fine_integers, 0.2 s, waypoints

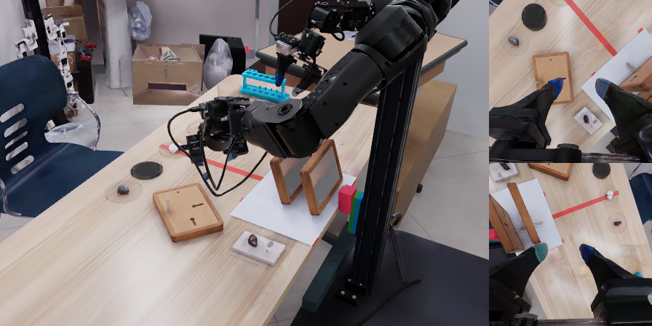R 304 -124 203, 24 49 -84, 93 -36 5, 55. L 338 170 141, 35 -39 -85, -71 -71 4, 56. Camera -191 1009 794, 40 -73 -56, -87 -48 2
30388,-12396,20270,-22721,-15795,-7179,5502,33810,17015,14079,26009,-10616,7145,5614

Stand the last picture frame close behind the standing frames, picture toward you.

30322,-12318,20355,-22716,-15803,-7170,5588,35465,20219,13079,26624,-9283,7911,5598
